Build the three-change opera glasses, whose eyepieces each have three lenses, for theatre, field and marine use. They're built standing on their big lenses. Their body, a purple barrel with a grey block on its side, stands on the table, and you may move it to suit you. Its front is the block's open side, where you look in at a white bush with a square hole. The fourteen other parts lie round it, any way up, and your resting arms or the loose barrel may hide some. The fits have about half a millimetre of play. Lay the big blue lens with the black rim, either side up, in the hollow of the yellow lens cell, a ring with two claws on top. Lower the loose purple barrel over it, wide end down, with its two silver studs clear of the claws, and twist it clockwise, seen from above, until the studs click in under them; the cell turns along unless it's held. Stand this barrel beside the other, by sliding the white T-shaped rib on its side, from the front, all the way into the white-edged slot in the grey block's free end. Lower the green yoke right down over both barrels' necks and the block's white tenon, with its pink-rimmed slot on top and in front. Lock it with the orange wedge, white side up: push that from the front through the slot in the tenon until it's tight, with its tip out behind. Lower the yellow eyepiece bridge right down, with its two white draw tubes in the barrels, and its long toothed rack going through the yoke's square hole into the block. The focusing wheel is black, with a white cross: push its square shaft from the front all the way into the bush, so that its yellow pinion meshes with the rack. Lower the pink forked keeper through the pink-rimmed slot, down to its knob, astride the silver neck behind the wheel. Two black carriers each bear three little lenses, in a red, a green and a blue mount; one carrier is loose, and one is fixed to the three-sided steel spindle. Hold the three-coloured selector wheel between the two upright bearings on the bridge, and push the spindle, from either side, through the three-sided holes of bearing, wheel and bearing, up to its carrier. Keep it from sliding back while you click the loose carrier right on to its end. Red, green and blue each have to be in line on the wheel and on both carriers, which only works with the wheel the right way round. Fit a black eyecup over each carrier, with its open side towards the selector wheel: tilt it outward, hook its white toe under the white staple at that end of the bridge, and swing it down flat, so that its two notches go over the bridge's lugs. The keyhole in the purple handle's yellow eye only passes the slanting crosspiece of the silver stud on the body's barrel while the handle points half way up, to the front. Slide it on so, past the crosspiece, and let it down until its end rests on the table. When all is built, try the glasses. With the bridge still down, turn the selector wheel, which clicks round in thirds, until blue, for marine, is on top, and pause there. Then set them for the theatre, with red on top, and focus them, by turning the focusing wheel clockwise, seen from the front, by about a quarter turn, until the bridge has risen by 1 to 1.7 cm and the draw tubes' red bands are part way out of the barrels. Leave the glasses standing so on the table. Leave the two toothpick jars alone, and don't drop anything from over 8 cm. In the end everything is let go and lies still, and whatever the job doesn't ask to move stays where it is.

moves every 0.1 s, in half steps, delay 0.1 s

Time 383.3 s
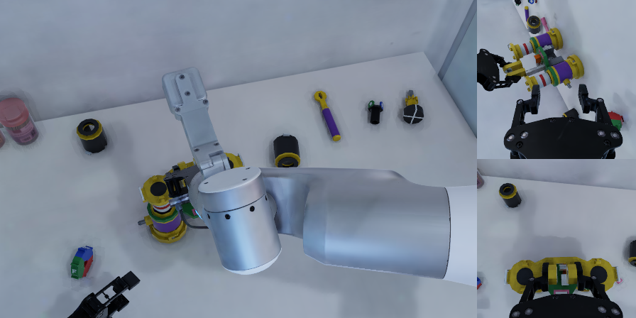C557 R486650340472570565592500539033e582588281 L467660300555543572461589477049e391608187

R498516498
R498516498
R498516498
R498518498
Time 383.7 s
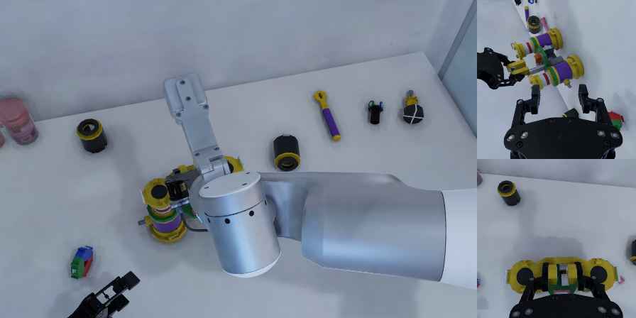C557 R486652340472570566592500539033e582589281 L467660300555543572461589477049e391608187

R498518498
R498516498
R498518500
R498516500
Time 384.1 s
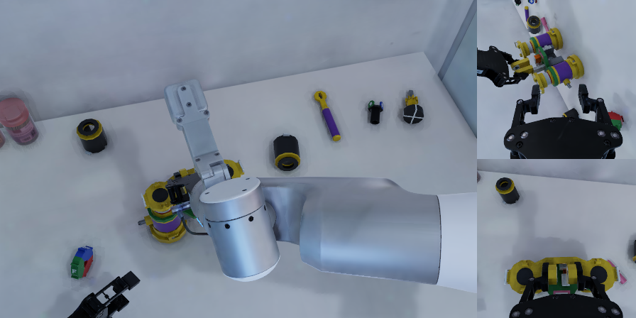C557 R486655340472570566592500539033e581590281 L467660300555543572461589477049e391608187

R498512498
R498510498
R498510498
R498510498
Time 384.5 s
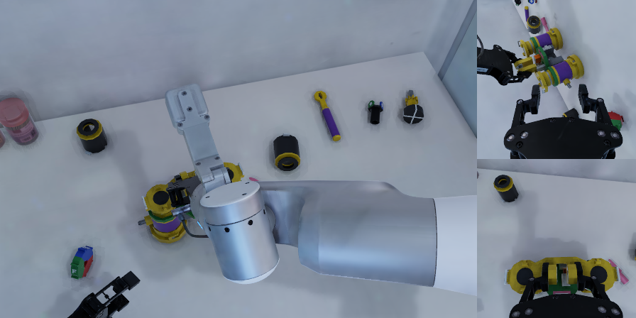C557 R486657340472570566592500539033e581591281 L467660300555543572461589477049e391608187

R498506498
R498504498
R498504500
R498504500
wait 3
R500502498502500500516
R500502498502500500516
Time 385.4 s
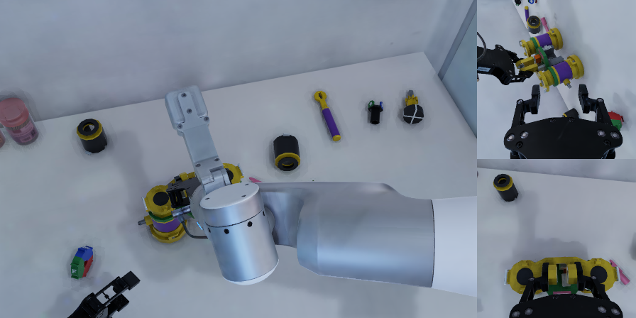C557 R486657341472570566592500539034e581591281 L467660300555543572461589477049e391608187

R500502498500500500513
hold
hold
hold
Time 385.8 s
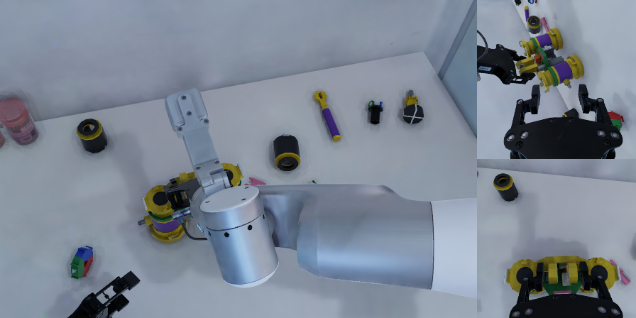C557 R486657340472570566592500539047e582590281 L467660300555543572461589477049e391608187

hold
R503478494
R506458487498500500500
R514428484500504500500
R522410485502508500500
R538426503504506503500
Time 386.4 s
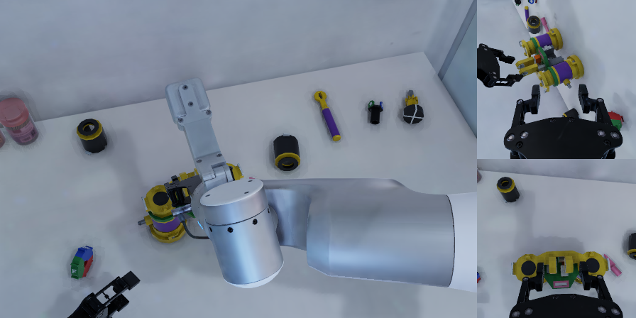C557 R488646336475571566593500536047e585587281 L467660300555543572461589477049e391608187

R553450525504508503500
R560470532502510500500
R560480532502508500500
R566490535502508500500
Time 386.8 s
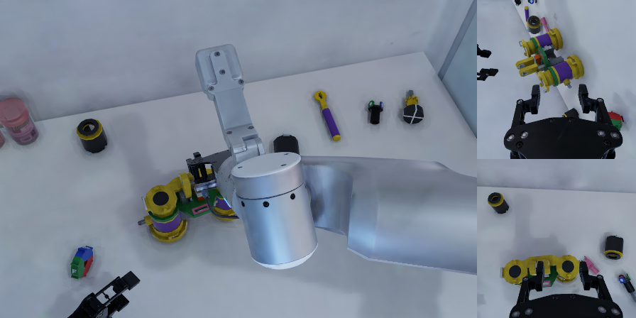C557 R499639341477570568595500532047e592583279 L467660300555543572461589477049e391608187

R570496537502510500500
R570498535502510500500
R570500535502508500500
R570500535502508498500
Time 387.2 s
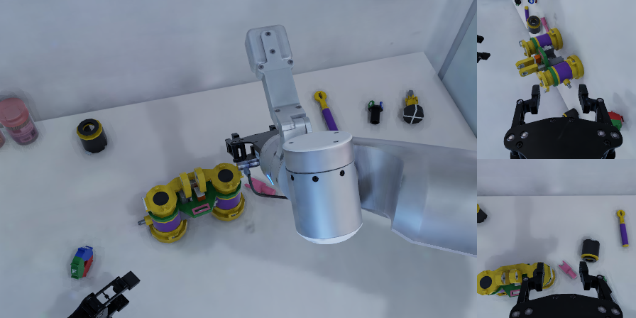C557 R514638349482568571597500525047e601583275 L467660300555543572461589477049e391608187

R570500535502510498500
R570500535502510500500
R572500536502510500500
R574500536502510500505
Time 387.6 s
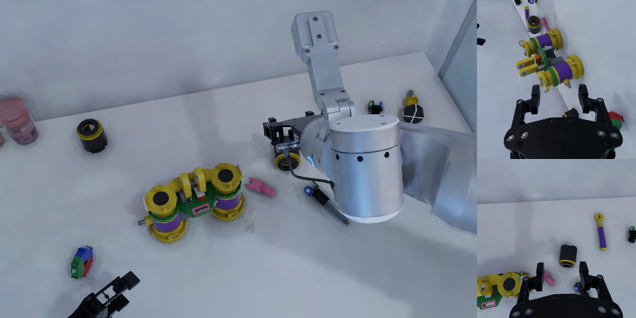C557 R527638356486567572598500519047e608583272 L467660300555543572461589477049e391608187

R572500536500508500505
R572500538500508500500
R572498538502510500500e524514483
R572500536502510500500e522516483
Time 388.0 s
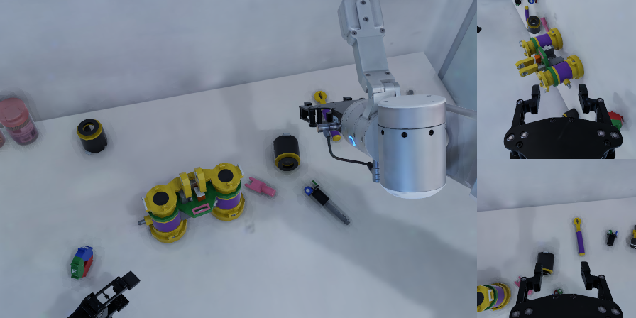C557 R541638363490567574599500514051e613584268 L467660300555543572461589477049e391608187

R570506533500510500500
R572504534502510500500
R572500536502510500500
R574502534500510500500
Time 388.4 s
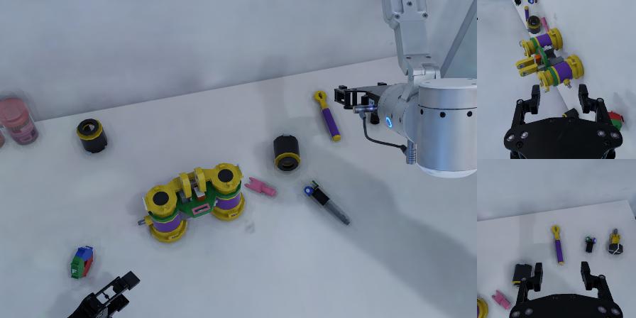C557 R552638369493566575600500509051e616585266 L467660300555543572461589477049e391608187

R572502534502510500500
R572502534502510498500
R572504534500510498500
R570516533500510500500e507516493
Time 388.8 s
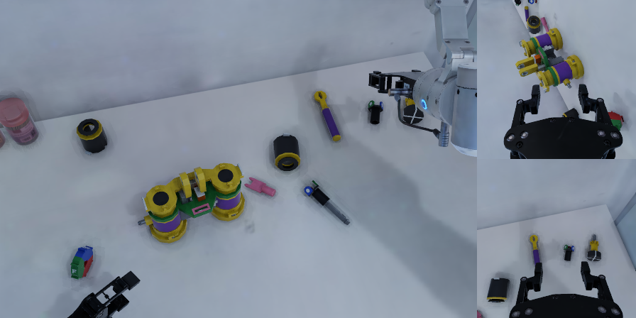C557 R565638376498565576600500503051e618585264 L467660300555543572461589477049e391608187

R571524531502510500500e505520495
R567534527500510500500
R553546523500510500500
R540560517500508500500
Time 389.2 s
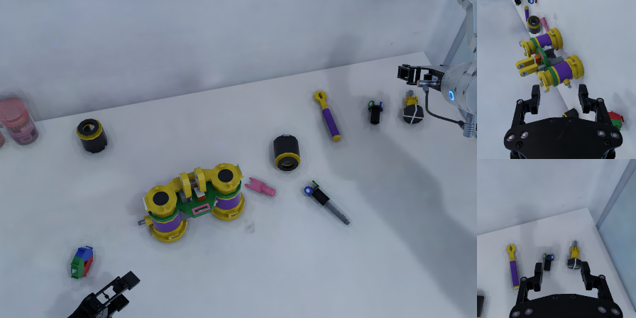C557 R579645382504564577600500495051e618589264 L467660300555543572461589477049e391608187

R529570512500506500500
R523574509500508500500
R515578506500508498500
R508574503500506498500
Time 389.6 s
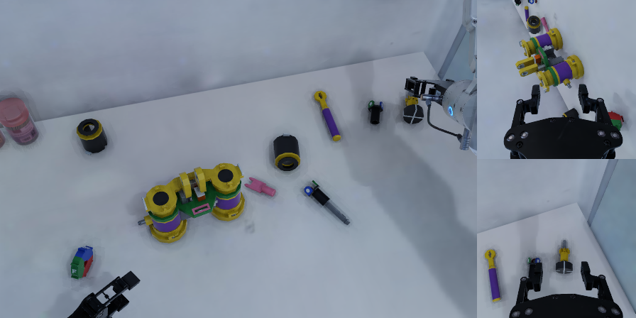C557 R583657385507563577600500490051e616593265 L467660300555543572461589477049e391608187

R504548501
R504538503498504500500e487526504
R505536507e485528506
R503542504500504500500
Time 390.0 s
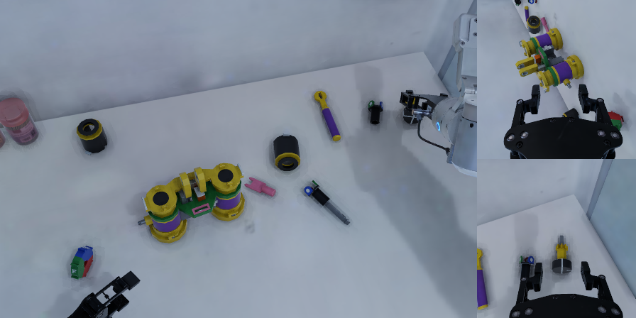C557 R584667386510563577599500487051e613598267 L467660300555543572461589477049e391608187

R503532504
R500522502
R501516504500502500500
R501516504
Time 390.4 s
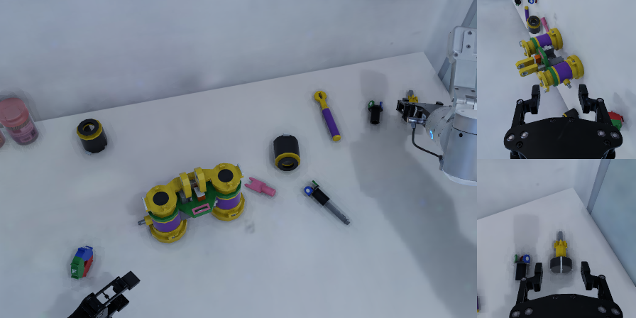C557 R584670386511563577599500486051e611600268 L467660300555543572461589477049e391608187

R499516504
R501516504
R501516506500502500500
R501514504
